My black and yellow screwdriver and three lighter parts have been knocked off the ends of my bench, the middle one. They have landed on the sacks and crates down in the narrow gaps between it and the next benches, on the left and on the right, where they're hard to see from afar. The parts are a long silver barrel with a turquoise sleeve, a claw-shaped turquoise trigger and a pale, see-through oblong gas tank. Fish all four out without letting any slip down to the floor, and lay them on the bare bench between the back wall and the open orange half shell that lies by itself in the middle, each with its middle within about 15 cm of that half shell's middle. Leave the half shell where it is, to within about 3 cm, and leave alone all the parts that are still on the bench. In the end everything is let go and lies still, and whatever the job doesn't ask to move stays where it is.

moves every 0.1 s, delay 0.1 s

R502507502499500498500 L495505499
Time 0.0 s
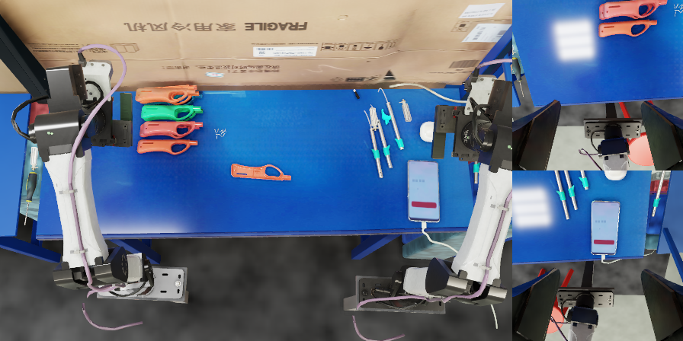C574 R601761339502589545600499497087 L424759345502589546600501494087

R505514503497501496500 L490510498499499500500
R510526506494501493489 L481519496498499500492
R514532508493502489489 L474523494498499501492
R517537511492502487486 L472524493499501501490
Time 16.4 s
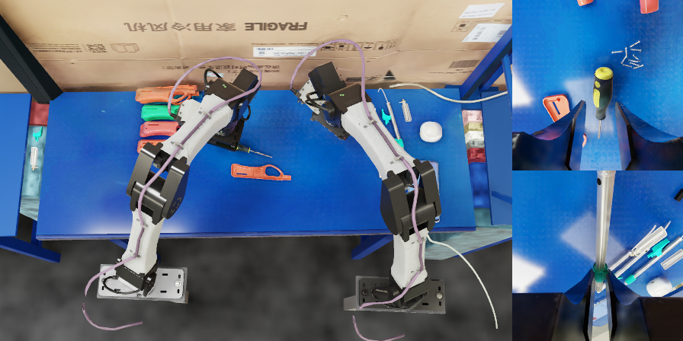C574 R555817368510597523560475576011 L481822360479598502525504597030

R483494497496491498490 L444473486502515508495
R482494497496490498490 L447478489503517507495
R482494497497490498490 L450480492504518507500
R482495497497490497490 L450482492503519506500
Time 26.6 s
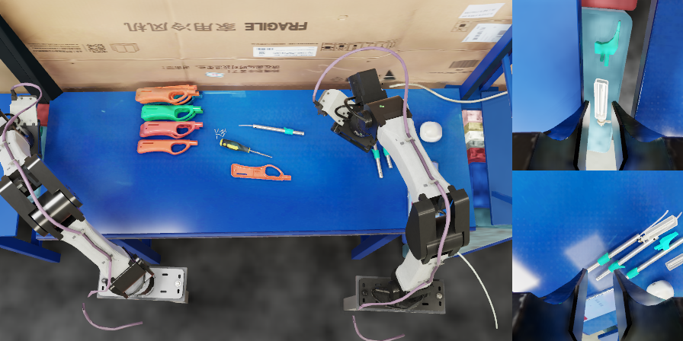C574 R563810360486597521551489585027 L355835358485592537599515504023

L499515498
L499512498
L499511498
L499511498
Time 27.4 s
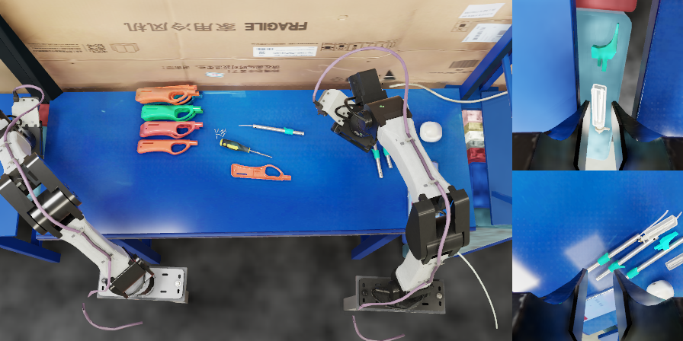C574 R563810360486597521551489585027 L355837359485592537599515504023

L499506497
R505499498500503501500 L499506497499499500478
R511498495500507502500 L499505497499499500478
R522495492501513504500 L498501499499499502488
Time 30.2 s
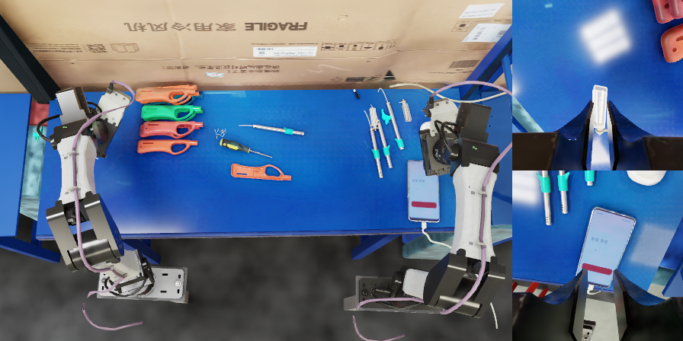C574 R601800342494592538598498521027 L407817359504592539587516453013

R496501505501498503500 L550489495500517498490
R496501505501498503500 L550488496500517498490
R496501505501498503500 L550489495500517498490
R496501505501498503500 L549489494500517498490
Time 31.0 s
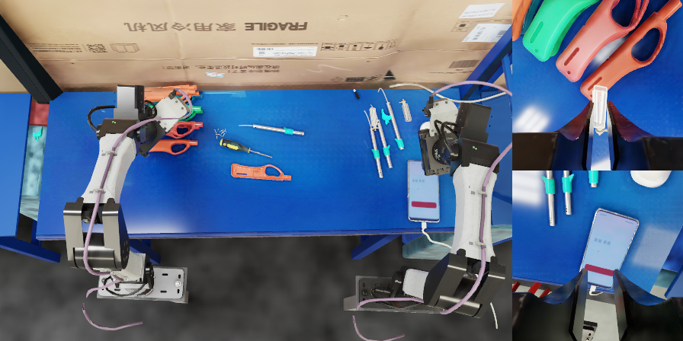C574 R600800343492592539598500522027 L437817360517592535565516426013

R500501504 L548488497500517498490
R500501504 L547488499500517498490
R500501504 L547488502499517498490
R501501504 L547490502499517498490
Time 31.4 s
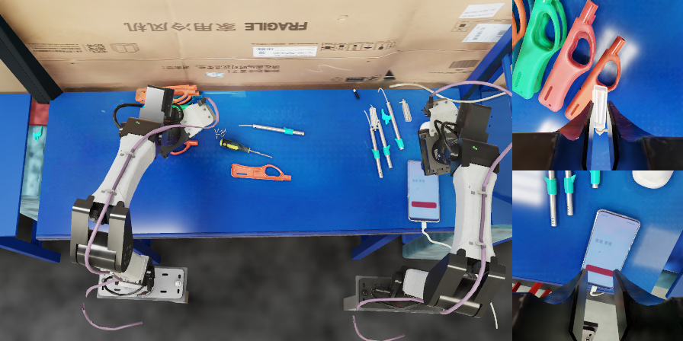C574 R599800343491592539597500522027 L451816360523592532551517416013

R501501504 L546492500498516499490
R501501504 L547492498498517499490
R500501504 L548491499498517499490
R500501504 L546490499498517498490
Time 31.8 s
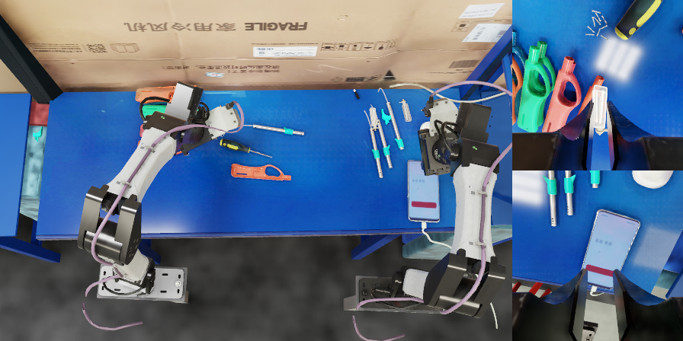C574 R599800343491592539598500522027 L465816361528592528536517408013

R501501504 L546492498498517498490
R501501504 L546494498498517499490
R501501504 L545496497498516499490
R500501504 L546498497497515499490
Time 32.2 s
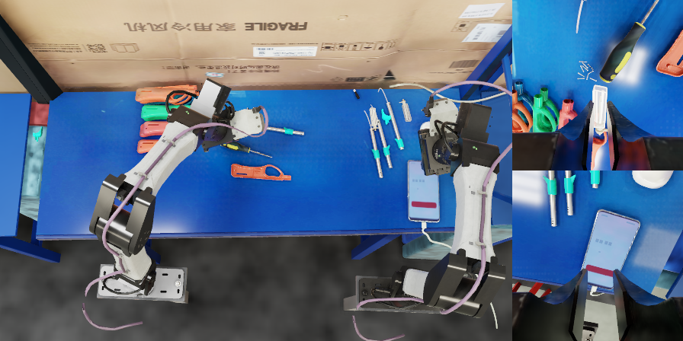C574 R599800343491592539598500522027 L480816363533591523520517404013

R500501504 L545500497497514499490
R500501504 L544500497497514499490
R500501503 L544503496497513499490
R500501503 L544504496497513499490
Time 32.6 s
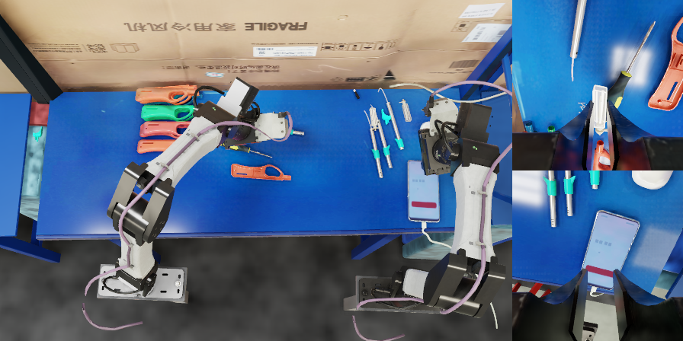C574 R599800343491592539598500522027 L494819364536592518507517402013

R500500503 L541504496498512500490
R500500502 L532512495498510500490
R500500502 L524520494497508500490
R500500502 L515521495498505499490
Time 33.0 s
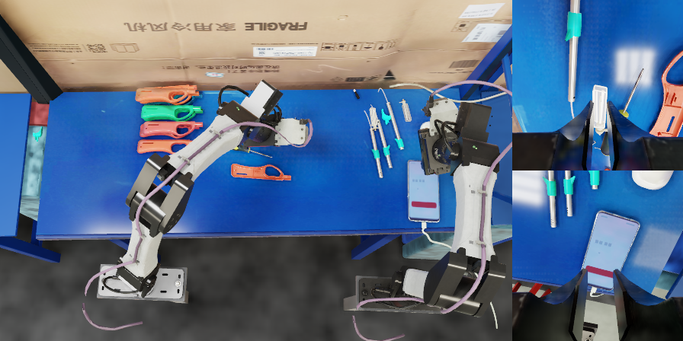C574 R599801343491592539598500522027 L505824364537592513496516401013

R500500502 L511518497499503498490
R500500502 L509507497500502497490
L508502495499502498490
L507501494499502498514
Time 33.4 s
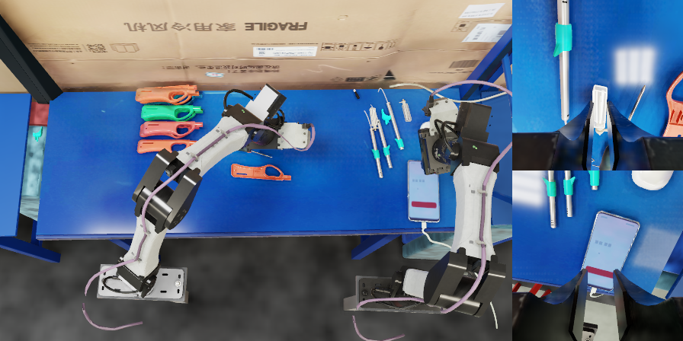C574 R599801343491592539598500522027 L506830364536592513495516401013

L508500494499502498513
L507496494499502498510
L505494490497502499500
L505481490497502499500
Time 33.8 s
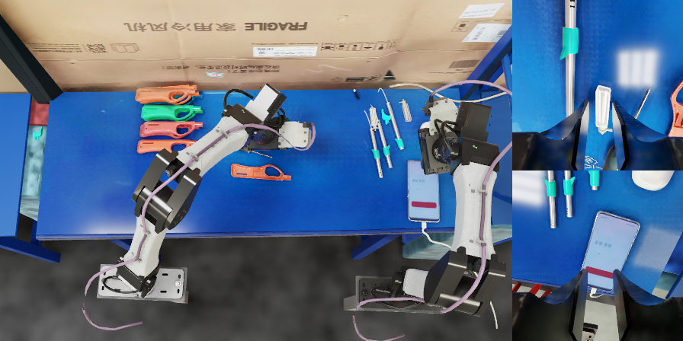C574 R599801343491592539598501522027 L507829365537592514495517402025

L505468490497502499500
L496458488497500499500
L488452486498498497500
L473457480498494497500
L463460478498491496500
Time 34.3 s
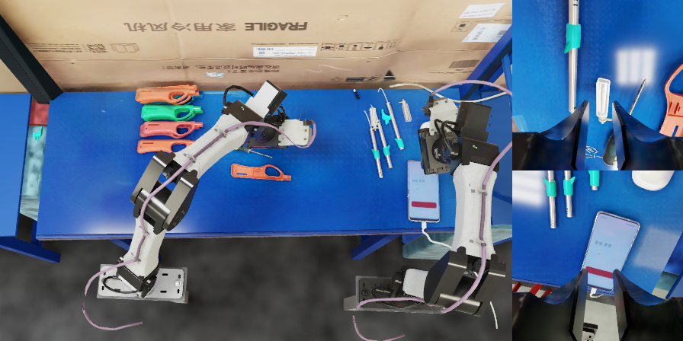C574 R599801343491592539598501522027 L506824364537592514495517402025

L456469477498488495500
L455477479497486495500
L457481481498486495500
L462480486500486494500
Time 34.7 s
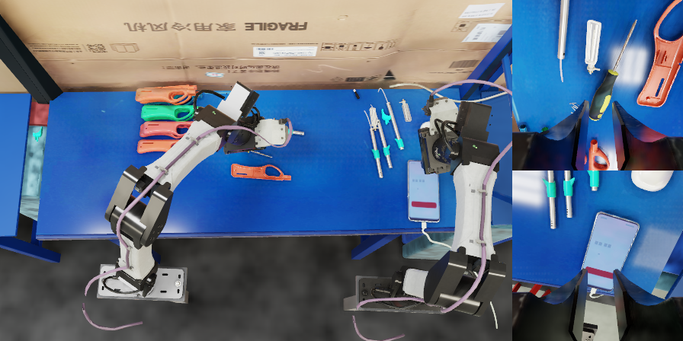C574 R599801344491592539598500522027 L490818360536592516506515401025

L463479490502485493500
L463480492503484493500
L463481494503484493500
L462484496503484493500
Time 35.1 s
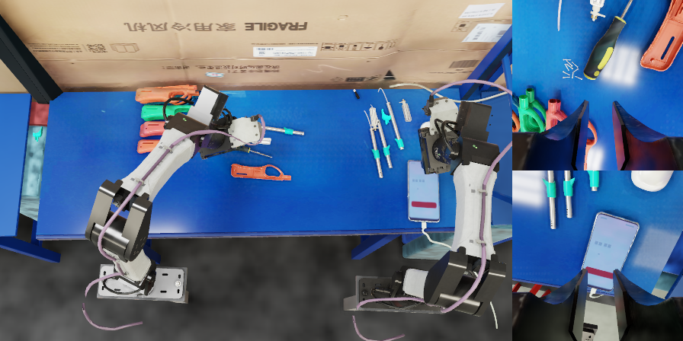C574 R600801344491592539598500522027 L476817358535591522522515404025

L462485498504484494500
L462487498504483494500
L463487498504483494500
L462487499505483494500
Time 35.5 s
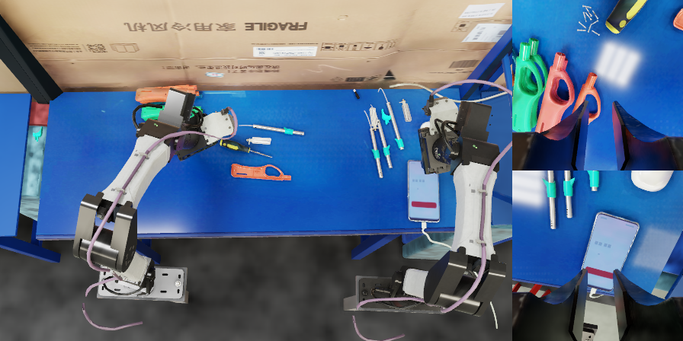C574 R600801344491592539598500522027 L461817359532590530539516409025

L462487499505484494500
L462487499505484494500
L463487500505484494500
L464487500506484494500
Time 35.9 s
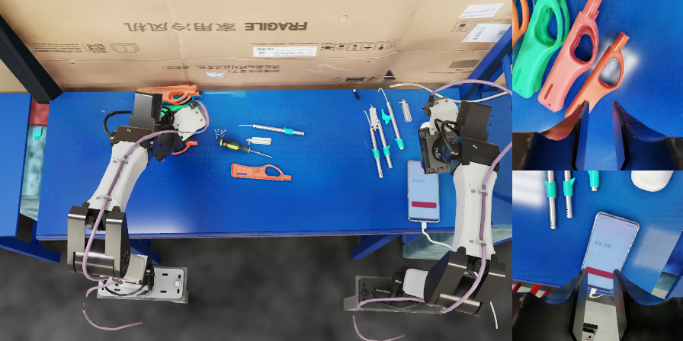C574 R600801344491592539598500522027 L445817359528589537555517418025

L464487500506484495500
L464488500506484495500
L463487501506485495500
L463488501506485495500
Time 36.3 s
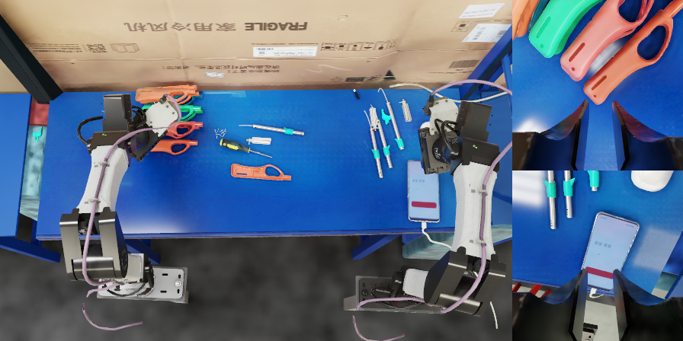C574 R600801344491592539598500522027 L431817360522587544569518430025

L463488501506484495500
L464489501506485495500
L464491502506485495500
L464492503505484495500
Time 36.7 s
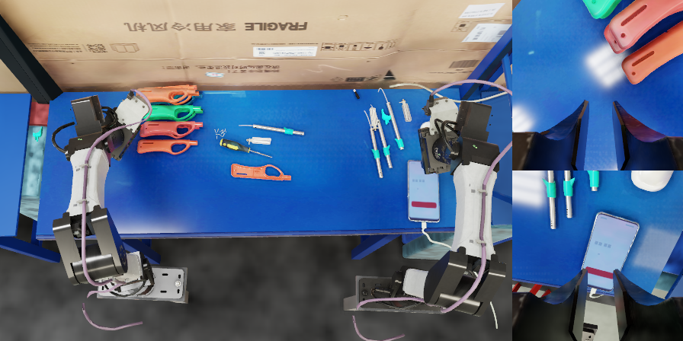C574 R600801344491592539598500522027 L416816361515585551581520444025

L463494504505484495500
L462495505505484494500
L460491508506484495500
L459487511507484496500
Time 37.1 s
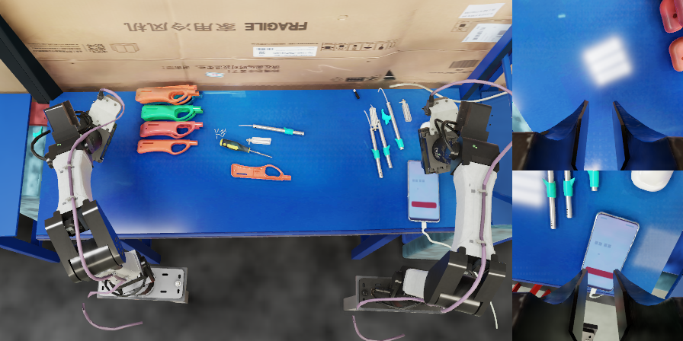C574 R600801344491592539598500522027 L402819360507584553590517460025

L458485514508484497500
L458485513508484497500
L457487512507484496500
L457487511507484496500
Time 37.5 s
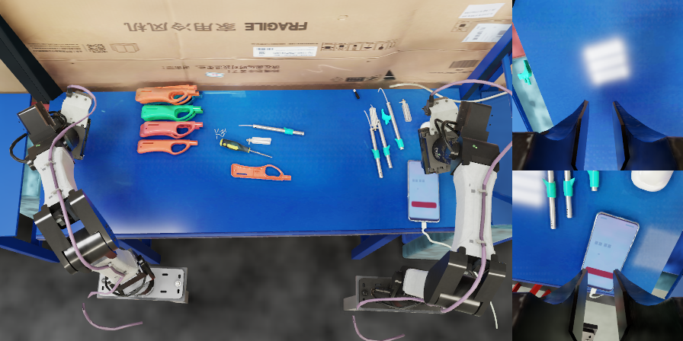C574 R600801344491592539598500522027 L387819361499583556596517477025

L456487512507484497500
L457488511507484497500
L460492513507487498500
L464496514506491498500
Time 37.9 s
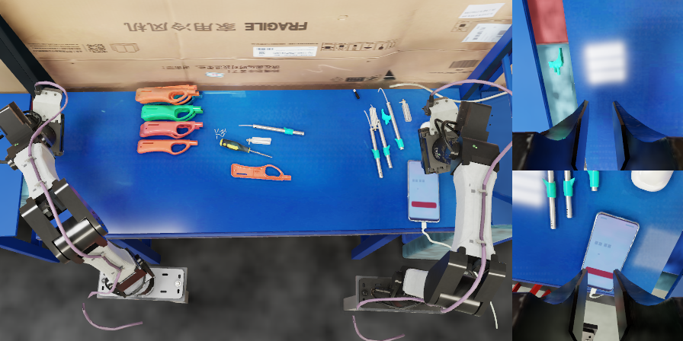C574 R600801344491592539598500522027 L373820363492581558599515493025

L470497514505494499500
L475496515505496499500
L481492514505497499500
L485492513505498499500
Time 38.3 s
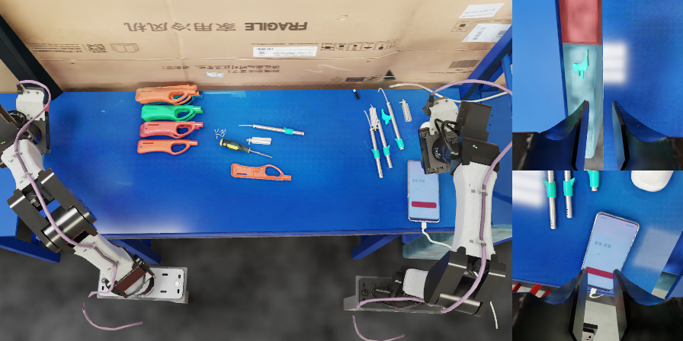C574 R600801344491592539598500522027 L363824365488581557599514500025

L488493512505499499500
L490494511505499499500
L491494511504500499500
L491493511504500500500
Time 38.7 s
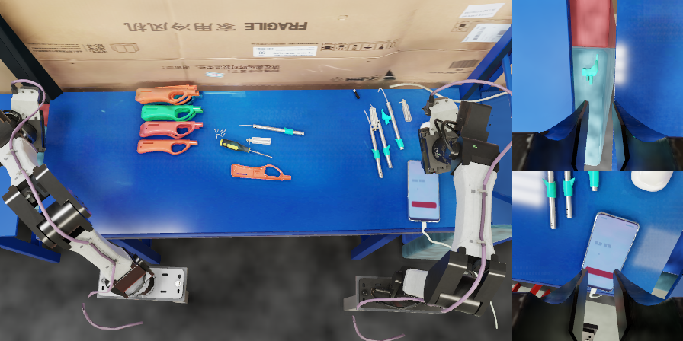C574 R600801344491592539598500522027 L360826366488581557599514501025

L490492512505500500500
L491493511505500500500
L492491510504500500500
L494490509504500500500
